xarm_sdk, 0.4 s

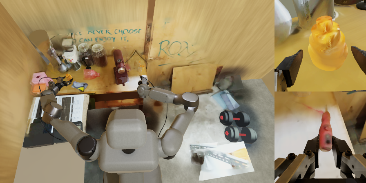R 663 -126 14, 70 -9 -70, -14 -99 0, 21. L 717 583 7, 86 -26 -44, -30 -95 -3, 73. Camera -155 -30 1235, 50 -2 -87, -3 -100 1
right.set_servo_cartesian([663.2, -126.1, 13.9, -179.6, -45.2, -8.1])
right.set_gripper_position(177)
left.set_servo_cartesian([717.4, 583.3, 7.3, -175.6, -63.8, -21.7])
left.set_gripper_position(617)

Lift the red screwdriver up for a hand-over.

right.set_servo_cartesian([661.8, -126.3, 26.2, -179.7, -45.1, -8.1])
right.set_gripper_position(0)
left.set_servo_cartesian([709.4, 583.1, 8.2, -175.7, -63.2, -21.8])
left.set_gripper_position(625)
